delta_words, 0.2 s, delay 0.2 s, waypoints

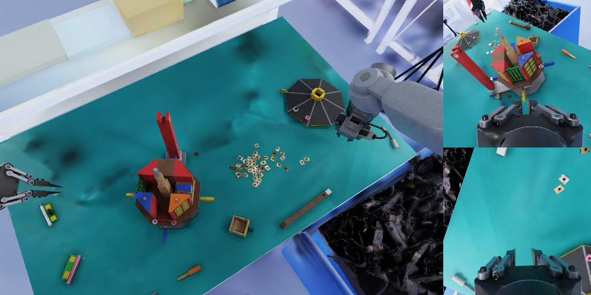R 378 847 461, 13 98 13, -84 4 53, 27. L -365 661 228, 70 70 17, -10 32 -94, 10. Camera 906, 0 89 45, 100 0 0

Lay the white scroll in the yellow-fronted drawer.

R right 49 down 1 away 45 tipaway 4 cw 2 tipright 2 L right 0 tipaway 0 close 1
